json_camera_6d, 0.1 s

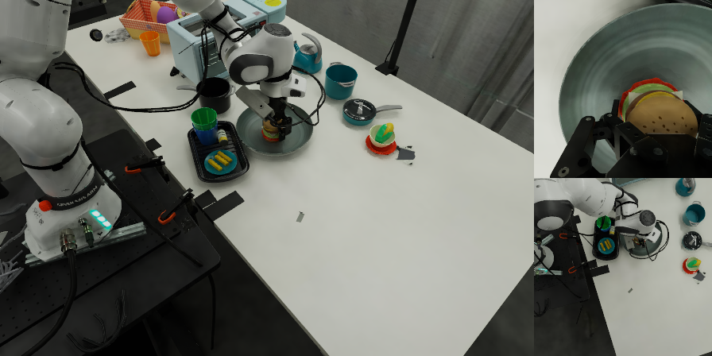R 21 -148 1091, -1 62 78, -61 -62 48, 79. Camera 791, 0 -62 -78
{"arm": {"position": [0.021, -0.148, 1.091], "rotation": [-0.790, 0.474, -0.389, -0.613, -0.624, 0.485], "gripper": 0.079}}

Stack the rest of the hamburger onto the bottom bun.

{"arm": {"position": [0.024, -0.145, 1.098], "rotation": [-0.789, 0.476, -0.389, -0.614, -0.623, 0.485], "gripper": 0.043}}
